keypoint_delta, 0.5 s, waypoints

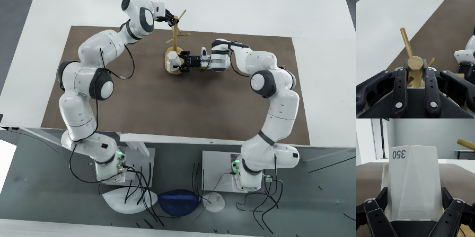R -16 1099 802, -100 0 2, 2 0 100, 79. L -5 907 944, 65 65 39, 49 4 -87, 26. Camera 1186, 1 94 35, 100 -1 0

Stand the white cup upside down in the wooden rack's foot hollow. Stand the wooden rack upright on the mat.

R500501499501500541500501462 L503503486490498517515501473
